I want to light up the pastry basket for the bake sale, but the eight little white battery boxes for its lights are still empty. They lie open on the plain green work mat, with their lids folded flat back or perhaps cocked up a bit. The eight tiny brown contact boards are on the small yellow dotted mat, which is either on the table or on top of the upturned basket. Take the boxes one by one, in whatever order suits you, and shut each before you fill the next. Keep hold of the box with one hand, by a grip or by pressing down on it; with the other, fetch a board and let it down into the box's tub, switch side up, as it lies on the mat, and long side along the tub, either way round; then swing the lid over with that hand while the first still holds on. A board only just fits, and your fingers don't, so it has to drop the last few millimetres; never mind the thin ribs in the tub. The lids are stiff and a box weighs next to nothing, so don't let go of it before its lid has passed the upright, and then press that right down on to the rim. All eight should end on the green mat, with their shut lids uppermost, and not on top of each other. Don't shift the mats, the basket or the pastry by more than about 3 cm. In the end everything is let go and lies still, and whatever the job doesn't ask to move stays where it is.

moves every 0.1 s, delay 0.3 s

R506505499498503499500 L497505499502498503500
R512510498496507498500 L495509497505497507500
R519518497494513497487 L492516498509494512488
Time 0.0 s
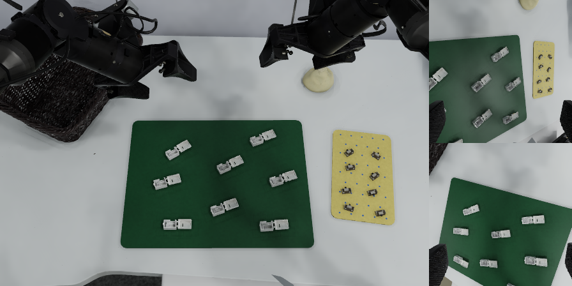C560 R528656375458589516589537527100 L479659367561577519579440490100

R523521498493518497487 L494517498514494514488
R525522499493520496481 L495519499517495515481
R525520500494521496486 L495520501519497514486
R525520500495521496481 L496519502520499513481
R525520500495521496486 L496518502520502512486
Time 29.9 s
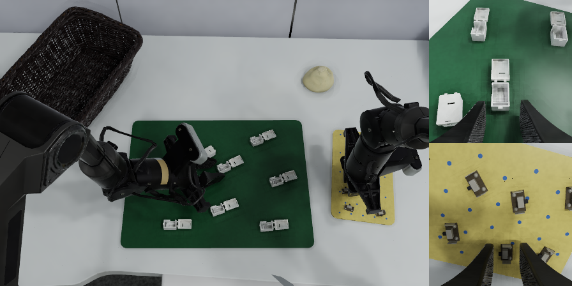C560 R564714346500600500514500401022 L499714355573558536545499411029

R499506496 L502496503
R499506496 L501496503
R499506496 L501496503
R499506496 L501496503
R499505497498500500486 L501497502
R500503498499500500486 L501498502
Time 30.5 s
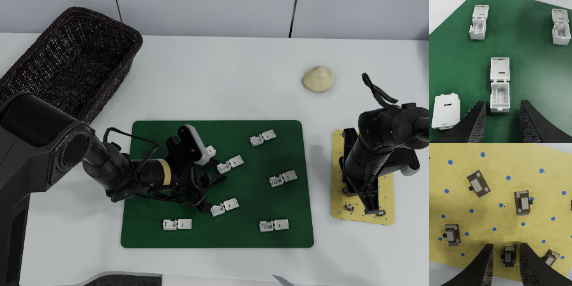C560 R564716346500600501514501401022 L499715356572559536545499411029

R501497499499500500493
R501492499
R489488503501499500500 L500500500500501500482
R478484505502498501500 L500500500500501500482
R466482510502496501500 L500500500500501500490
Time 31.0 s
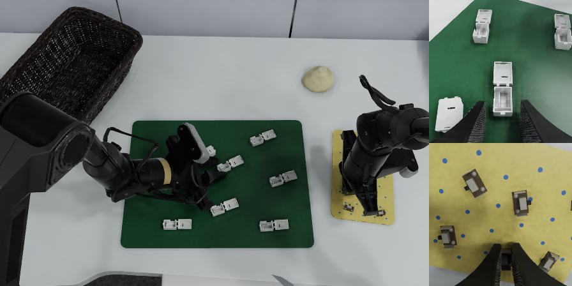C560 R564717346500600500514500401009 L500714357573557538547499411029

R462482513502495501500
R460483512500494501500
R460486510499494500500
R460489508498494500500 L499500500500500501506
R459490508498495500500
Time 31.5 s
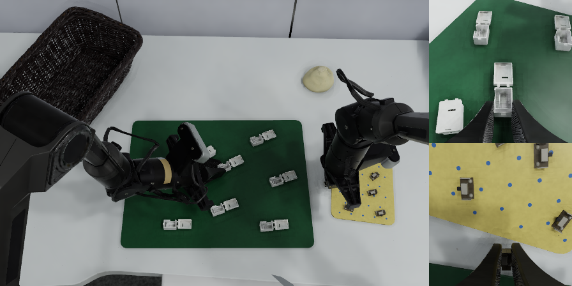C560 R553712348500600501520501402009 L500714357573557538546499411015

R459490508498495500500
R459490507498495500500
R459491507498494501500
R459491507498494501500
R458491507499494501500
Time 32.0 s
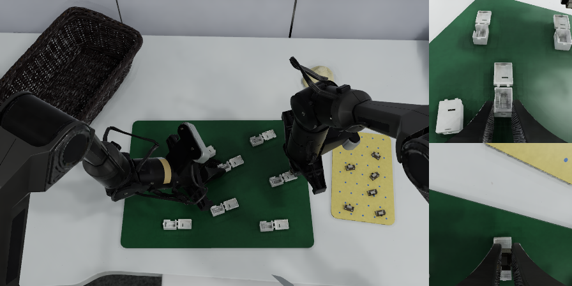C560 R538709352500600500529500404009 L500714357573557537546499411015

R458491507499494501500
R459491507499494501500
R463492506499495501500
R472494504499496501500
R477495503
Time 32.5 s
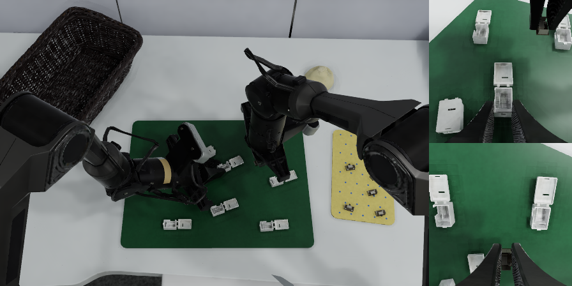C560 R519707357500600500540500408009 L500714357573557537546500411015

R480497502499498501500
R482497502
R485497501
R490499500
R493501498
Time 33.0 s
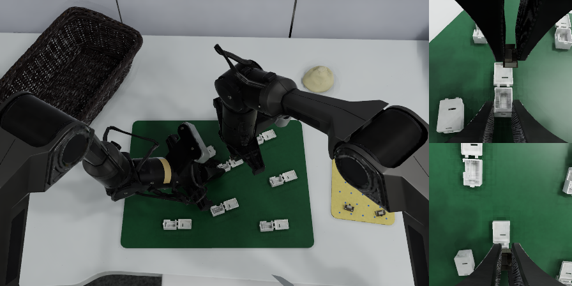C560 R508707359500600500545500411009 L500714357573558537546500411015

R495503498
R495504498
R495504498
R495503498
R496501499
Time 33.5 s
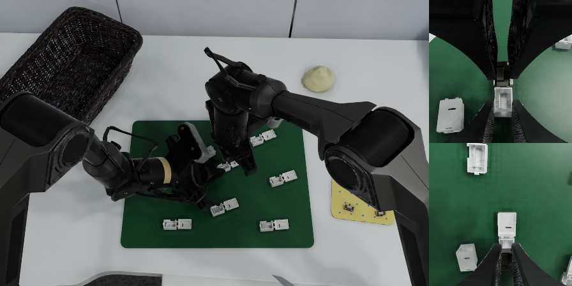C560 R506708359500600499546499411009 L500714357573558537546500411015

R497500499
R497499499
R498499499
R498498499
R498498499
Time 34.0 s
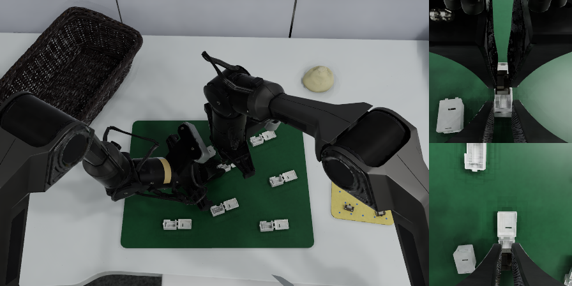C560 R505710359500600499546499411009 L500714357573558537546500411015

R498498499
R498498500
R499498500
R499498501
hold
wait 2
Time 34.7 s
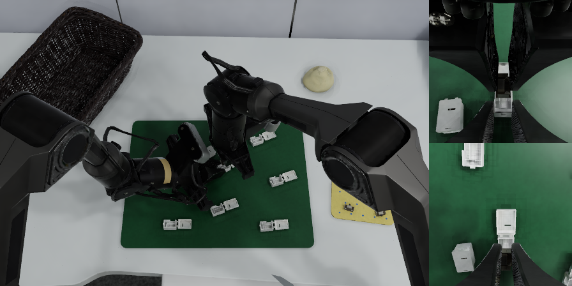C560 R504710358499600499545499411010 L500714357573558537546500411015

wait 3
R498500500
R497502500
R497504499
R498506499
R499510499
R500512499
R501512498
R502510498
R503509497
R503508497
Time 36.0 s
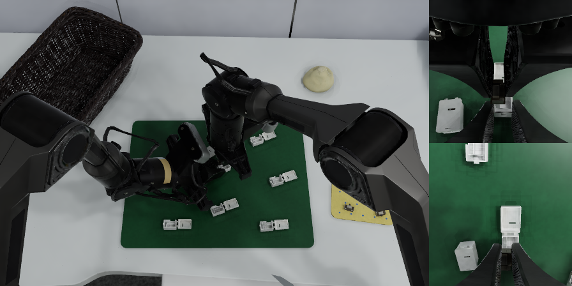C560 R503711359498600500545501411010 L500714357573558537546500411015

R503508497
R503508497
R503508497
R503508497
R502507497
R502506497
R501506497
R501505497
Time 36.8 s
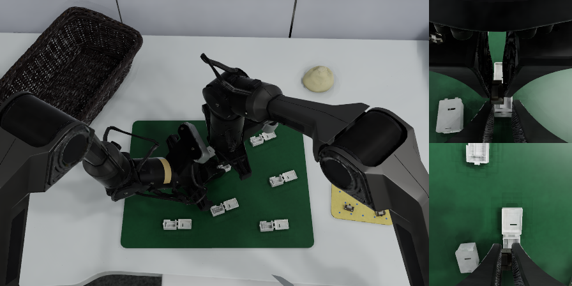C560 R503711359498600500545501411010 L500714357573558537546500411015

R501505497
R501504497
R501504497
R501504497
R501504497
R501504497
R501504497
R501504497
R501504497
R501504497
R504499497
R506495497500500500500
R504497496
R501499496
R499501496
R498503497
R498504497
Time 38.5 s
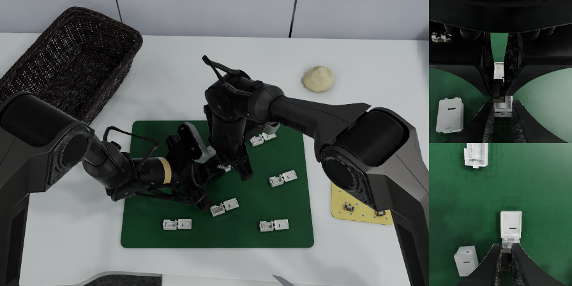C560 R504712359498600501545502411010 L500714357573558537546500411015

R498504497
R498503497
R498503497
R498503497
R498503497
R498503497
R498503497
R498503497
R498503497
R498503497
R498503497
R498503497
R498503497
R501501498
R504499500
R504500500
R503501500
R502500499
R501499500
R498495502
R496496501
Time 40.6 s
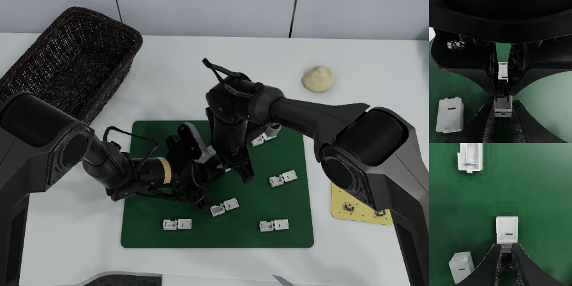C560 R505713359499600500544501410010 L500714357573558537546499411015

R495496500
R493497499
R494497500
R494497500
R494497500
R494497500
R495497500
R495497501
R496497501
R498497501
R499497502
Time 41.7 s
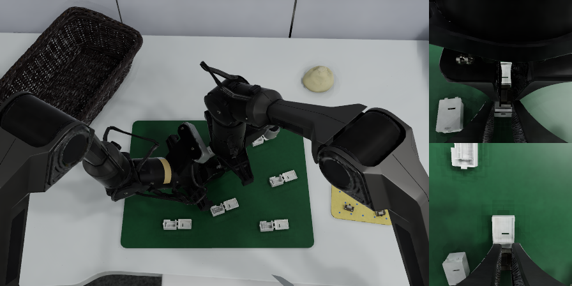C560 R504714358499600500545500411010 L500714357573558537546499411015

R499498502
R499498502
R499498502
R499498501
R499498501
R499498501
R499498501
R499498501
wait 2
R500498501
R499498502
R499498502
R500498501
hold
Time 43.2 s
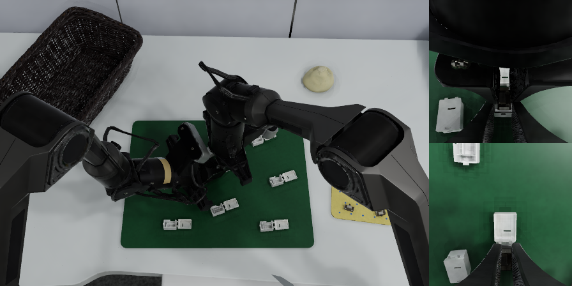C560 R504714358499600500545500411010 L500714357573558537546499411015

hold
hold
R502499500
R502500500
R501500499
hold
R502500499
R502500499
R502500499
R502500499
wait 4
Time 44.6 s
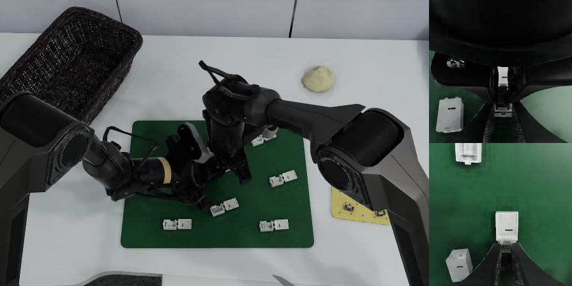C560 R504714358499600500545500411010 L500714357573558537546499411015

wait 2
R500499501500501500518
R500499501500501500518
R507501504500500500511
R513503508
R516504510
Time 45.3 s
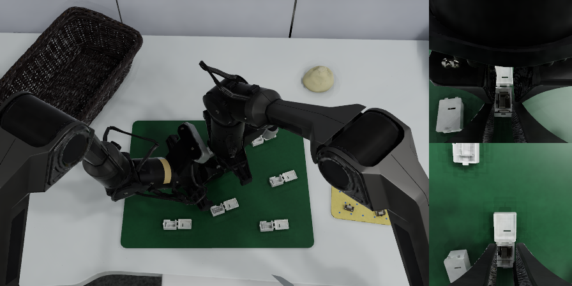C560 R504714358499600499545500411016 L500714357573558537546499411015

R518505511500499500500
R514504508
R510503506
R505501503
R503500502
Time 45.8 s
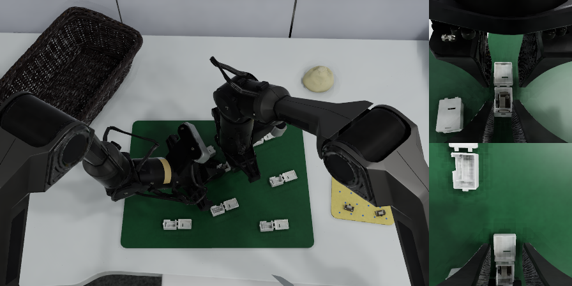C560 R508716360499600499544500410027 L500714357573558537546499411015

R502500501500499500488
R501500501499499500488
R501495501500499500494
R501490501
R500486501
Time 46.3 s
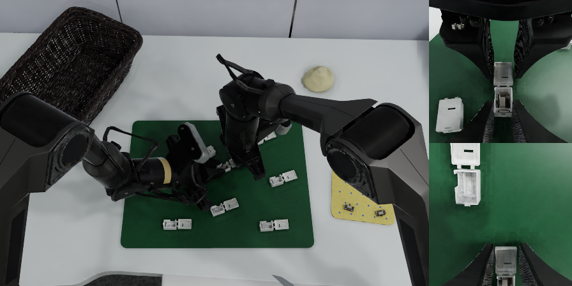C560 R510716361499600499545500411019 L500714357573558537546499411015

R499483500
R497482499
R495482498
R492484497
R489486496
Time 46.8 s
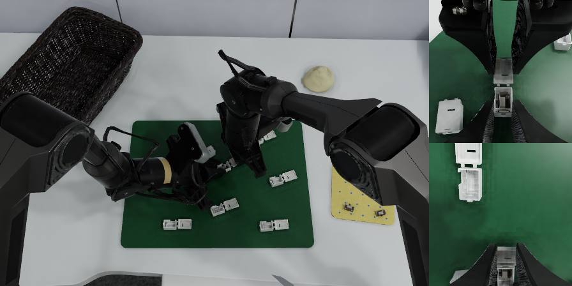C560 R510713361498600499545500411016 L500714357573557537546499411015

R492490497
R495493499
R501499503500500500511
R506503505500500500511
R508505506500500500506
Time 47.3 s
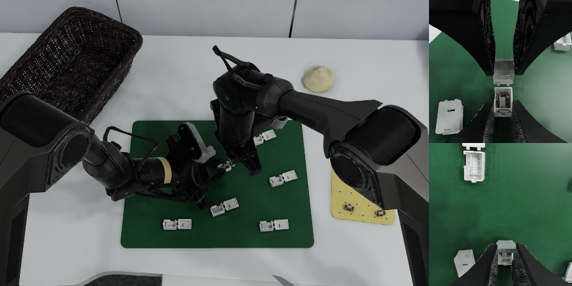C560 R507709359498600499546500411016 L500714357573557537546499411015

R508507506
R508508504
R506507503
R506508503
R507508503
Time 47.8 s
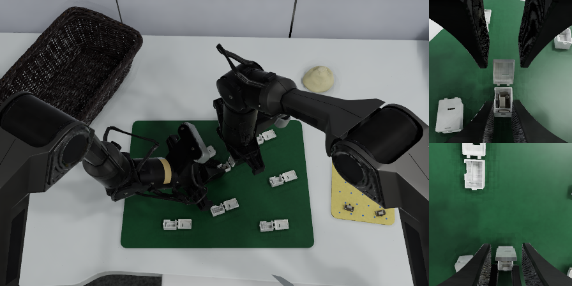C560 R509709360498600499546500411026 L500714357573558537546499411015

R507509503
R506508502
R504507501
R503506500
R502506499
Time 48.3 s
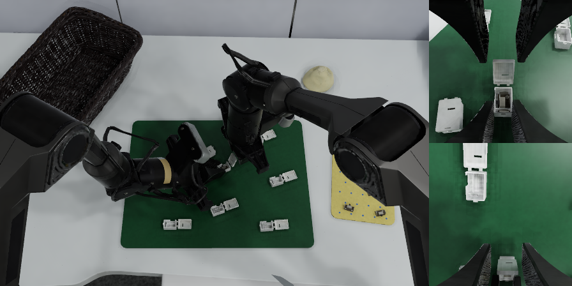C560 R511711362498600499546501411026 L500714357573558537546499411015

R502506499
R502506499
R502504499
R501502500
hold
hold
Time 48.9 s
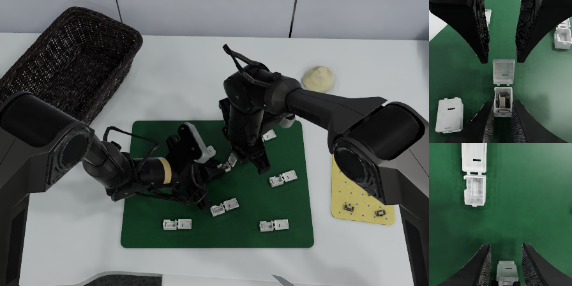C560 R511712362498600499546500411026 L500714357573558537546499411015

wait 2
R500500500500500500480
R500500500500500500480
R494500498500500500491
R489500496
R485498494
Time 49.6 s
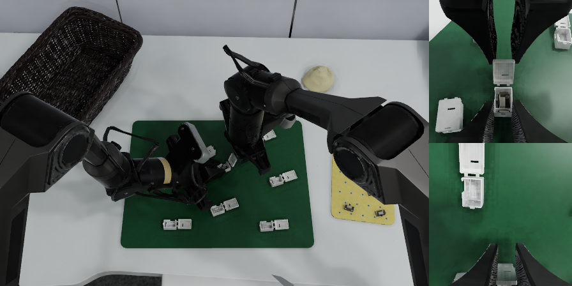C560 R512712362498600499546499411009 L500714357573558537546499411015

R482496492
R482497491
R483498490
R488499493
R492502495
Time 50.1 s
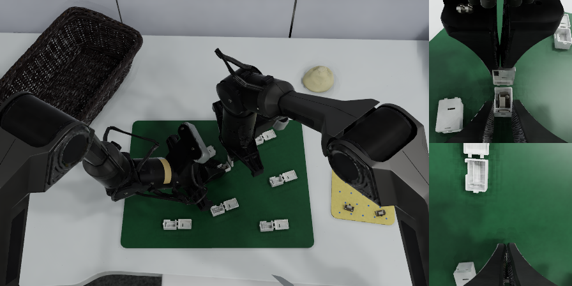C560 R508712361498600499547501412002 L500714357573558537546499411015

R494505496
R496505496
R497504496
R497504496
R497504496
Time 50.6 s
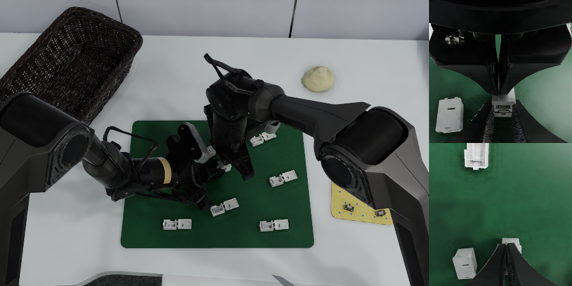C560 R504713359497600499546501411002 L500714357573558537546499411015

R497504496
R497504496
R497505496 L500500500500500499515
R497507496 L501500500500500499515
R498509496 L498499499500500499509
R500507499 L495498497
R501506499 L493498496
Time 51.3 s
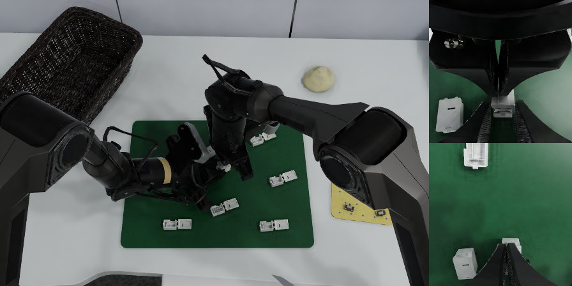C560 R504713359498600499546500411002 L500714357573558537546499411024

R501506500 L493497494
R501506500 L495497496
R501506500 L497497497
R501506500 L498498497
R501506500 L498499497
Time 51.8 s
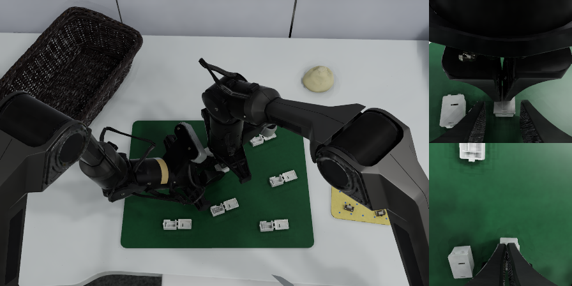C560 R503714358498600499546500411002 L498713356573557538547499412029

R501506500 L498500497
R501506500 L498499497
R501506500 L499499498
R501506500
R501506500
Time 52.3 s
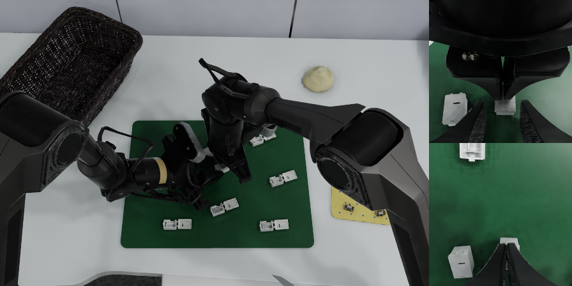C560 R503714358498600499546500411002 L498713356573557538547499411029

R501506500
R501506500
R501506500
R502506499
R501499500 L500498500
R501493500 L500496501
R504488501 L502494503
R506484502 L502493504
R518484503500501499500 L504492507500500500500
R530484505500503499500 L507491510
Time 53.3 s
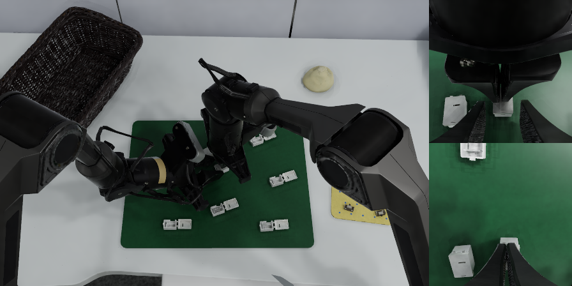C560 R503714358498600499546500411002 L498712356574556537546500411029

R539484505500504499521 L509491513501501499500
R543484508500505500521 L510491514
R543485508501506501511 L511493514
R542486508502506501500 L511494514500500500500
R542487507503506501500 L512495514
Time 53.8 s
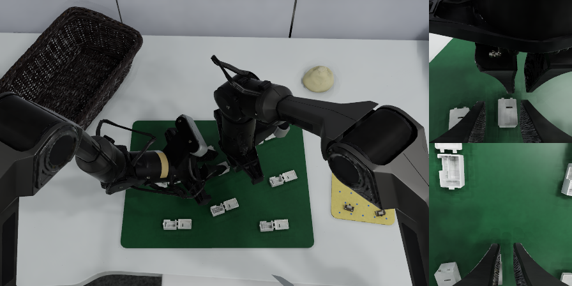C560 R511713357501600496544496410017 L500709358574556537545499410029

R541487507503505501500 L513497513500501500500
R542488507503505501500 L513499512
R543488508503505501500 L513502511
R543489508504505501500 L512505510499501501500
R543489507504505501500 L513506510
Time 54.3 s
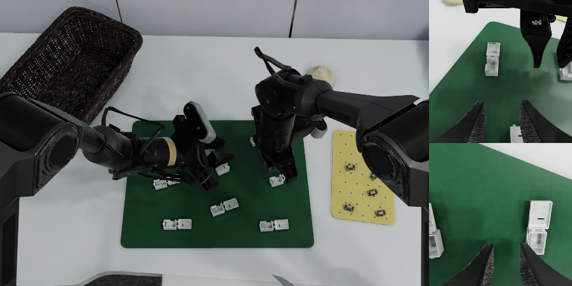C560 R527712357501600495535495407022 L504706363575555536543500410029

R543490507504505501500 L513506511
R544490507504505501500 L513506511499501501500
R544491507504505501500 L513507510
R542491506504505501500 L512507510
R530491505504503501500 L509507507
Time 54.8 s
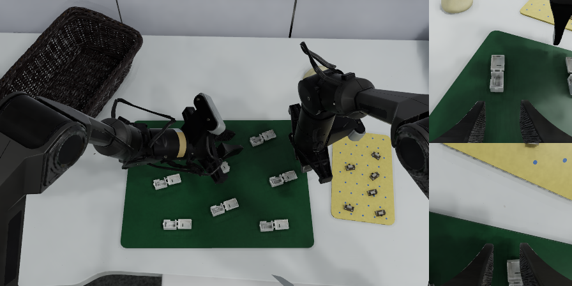C560 R542712357500600495528495404022 L508706367576555536542501409029

R526491505504503500500 L508507506498500502500
R525492505504503500500 L507507505
R524492505504503500500 L507506505
R523492505504502500500 L507506504
R519492505504501500500 L506506504
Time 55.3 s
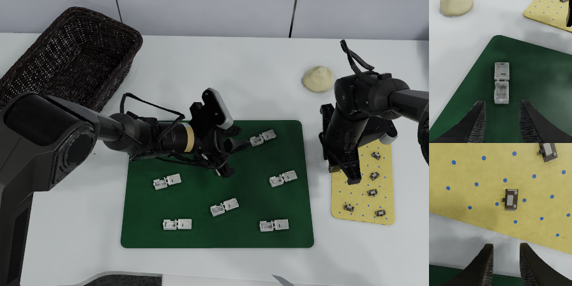C560 R556712357500600496521496402022 L511707370576555534541500409029

R517492505503500500500 L505506503
R516492505 L505506503
R515492505 L505506503
R514493504503501500500 L505505503
R514494503 L505505503
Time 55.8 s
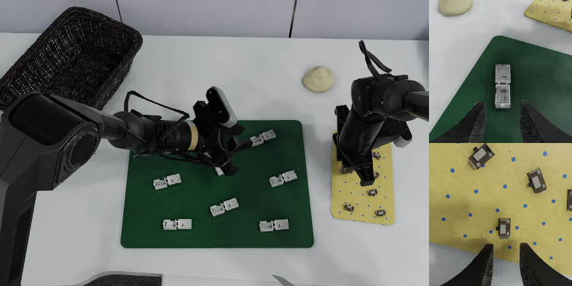C560 R562713357499600497518497402022 L513707371576556534541500409029

R512493503 L504505503
R509492503 L504505502
R506491503 L503504502
R506491504 L503504502
R506491504 L502503502
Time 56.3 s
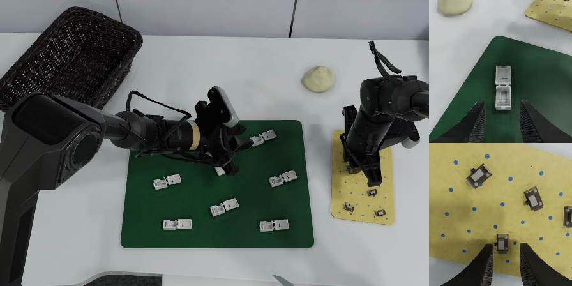C560 R566714357499600497517497402022 L513708371576556534541500409029

R505491504 L501502501
R504492503
R503495502
R502498501
hold
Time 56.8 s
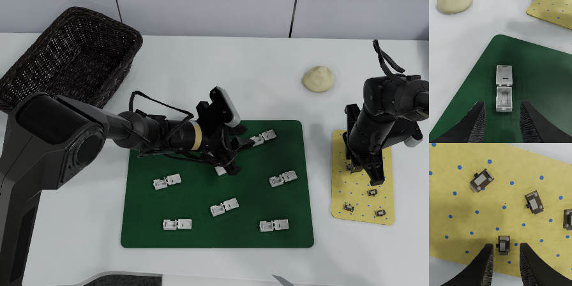C560 R567713358499600498517498401022 L514709372575557534541500409029

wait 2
R500506500 L503505501
R500512500 L506511502499501501500
R500514500 L507513502
R499517500499499499500 L506512502
R500515499 L504508501
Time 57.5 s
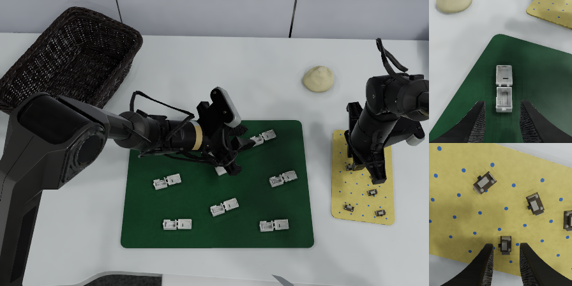C560 R567712358499600500517500401022 L515710372575557534541500409029

R500513499 L503506501
R499509498 L502502502
R499507498 L501500502
R499506498 L500499502
R500506498
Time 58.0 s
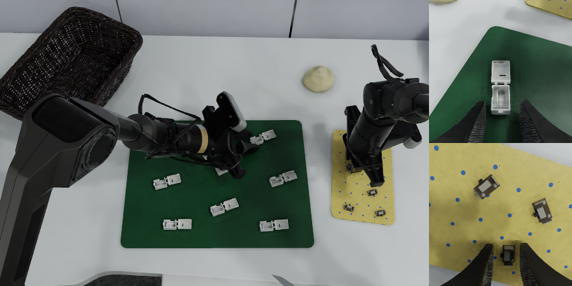C560 R567716359500600500518500402022 L517714372575558532540499408029

R500506498
R499506498
R499504498498501500485
R500502499499501500485
R500497499499501500494
R501492500
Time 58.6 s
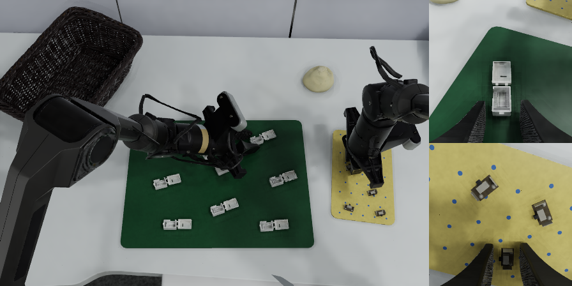C560 R567717359500600500518500402018 L517715372575558532540499409029

R491488503500499500500 L500500500500500499482
R481484507502498501500 L500500500500500499482
R470481512502497501500 L500500500500500500490
R465480514502496501500
R463481514501495501500
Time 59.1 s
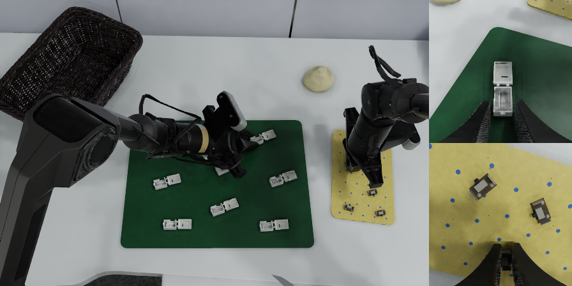C560 R566716358500600498518498402010 L517714373575558533541499409018

R464485512500495501500
R464488511498495500500 L500500499500500500506
R463489510498495500500
R463489510498495501500
R463489510499495501500
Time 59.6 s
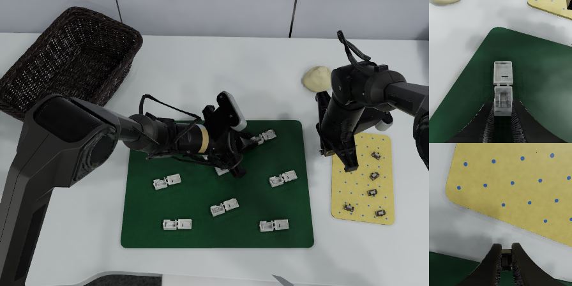C560 R554711364500600501525501403010 L517715373575558533541499409015

R463490511499495501500
R462490510499495501500
R462491510499496501500
R465492508499496501500
R473493505499497501500
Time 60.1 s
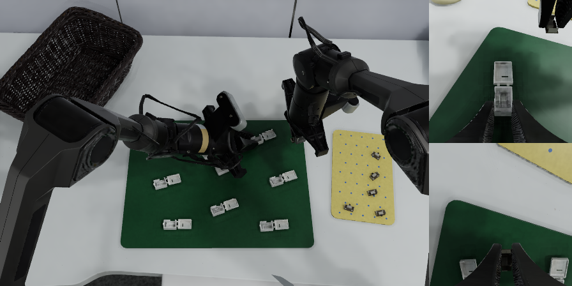C560 R538708370500600500534500406010 L517714373575558533541499409015

R478495504
R481496504499499502500
R482497503
R485497502
R489499499
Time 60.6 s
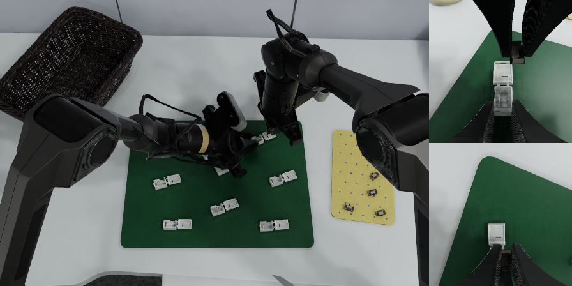C560 R527706374500600500540500408010 L517714373575558533541499409015

R492501498
R494503498
R494504498
R493505498
R494504497
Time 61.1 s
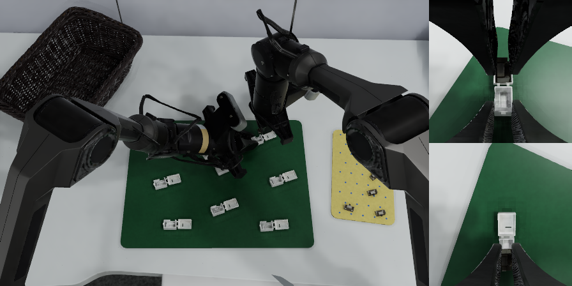C560 R523708375500600499540499408010 L517715373575558533541499409015

R495502498
R496500498
R496499499
R496498499
R496498499
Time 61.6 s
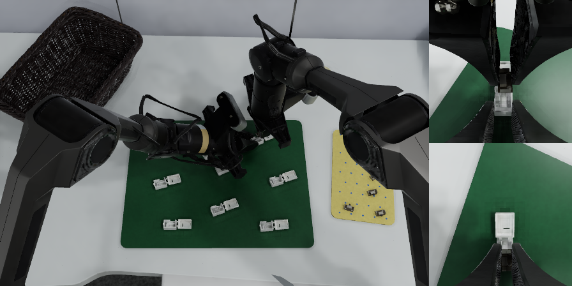C560 R523710374500600499540499408010 L517715373575558533541499409015

R496498499
R497498499
R498499500
hold
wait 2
R499500502
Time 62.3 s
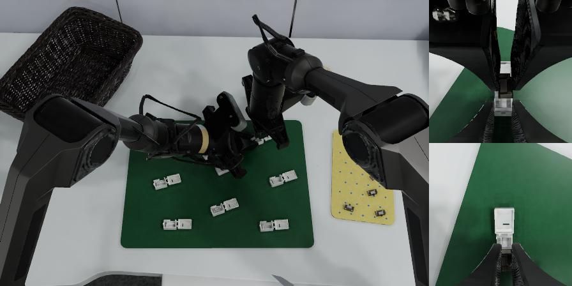C560 R522710374499600498540499408010 L517715373575558533541499409015

R498501502
R498504502
R498507502
R499509501
R499510501
R500509500
R501507499
R501506499
